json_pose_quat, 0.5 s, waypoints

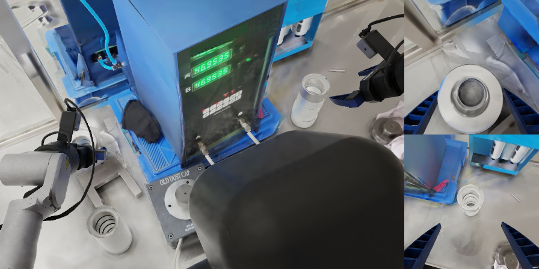R 325 -459 230, 55 14 -82, 26 -97 0, 101. L 572 162 22, 50 -29 -82, -50 -87 0, 101. Camera 15 81 955, 43 -22 -88, -45 -89 0
{"right": {"position": [0.325, -0.459, 0.230], "rotation": [0.037, -0.946, -0.124, -0.298], "gripper": 0.101}, "left": {"position": [0.572, 0.162, 0.022], "rotation": [0.078, 0.921, -0.246, 0.291], "gripper": 0.101}}

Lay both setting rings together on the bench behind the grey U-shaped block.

{"right": {"gripper": 0.102}, "left": {"position": [0.526, 0.189, 0.095], "rotation": [0.078, 0.921, -0.246, 0.292], "gripper": 0.102}}
